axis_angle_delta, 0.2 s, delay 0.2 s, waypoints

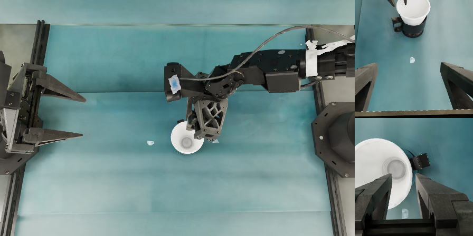R 24 -28 105, -22 38 -90, 97 2 -23, 25. L 1 193 231, 0 -81 -59, -100 -1 1, 65. Camera -126 4 693, 27 0 -96, 1 -100 1

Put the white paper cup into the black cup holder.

right position: 1.3 -2.8 8.7; rotation: -0.99 0.13 0.06 1.4; gripper: 6.7
left position: 0.0 0.0 -0.1; rotation: -0.56 -0.77 -0.29 0.4; gripper: 6.7
